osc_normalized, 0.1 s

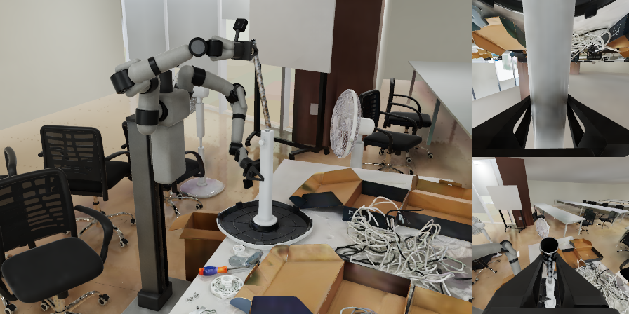R 415 -86 788, 34 93 -13, 94 -35 0, 21. L 449 9 246, 87 -42 -24, 43 90 0, 52. Camera 914 -1655 968, -32 88 -34, 94 34 0

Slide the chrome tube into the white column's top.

[-0.003, 0.003, -0.020, 0.000, 0.000, 0.000, 1.00, 0.000, 0.000, 0.000, 0.000, 0.000, 0.000, 0.76]
